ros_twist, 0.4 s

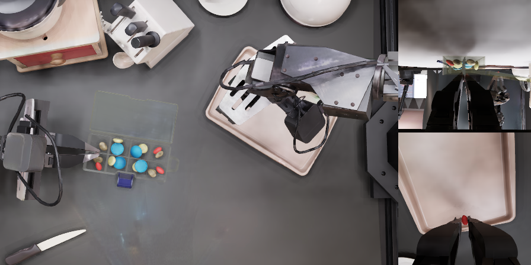R 105 -136 40, 0 -1 -100, -73 69 -1, 7. L -4 114 37, -9 -90 -44, 99 -10 0, 0. Camera -2 19 702, 4 -12 -99, -1 -99 12

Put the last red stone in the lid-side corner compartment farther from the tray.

right_twist: {linear: {x: -0.090, y: 0.218, z: 0.056}, angular: {x: 0.21, y: -0.27, z: -0.25}}
right_gripper: {position: 0.000}
left_twist: {linear: {x: -0.001, y: -0.002, z: 0.002}, angular: {x: -0.02, y: 0.01, z: 0.00}}
left_gripper: {position: 0.000}
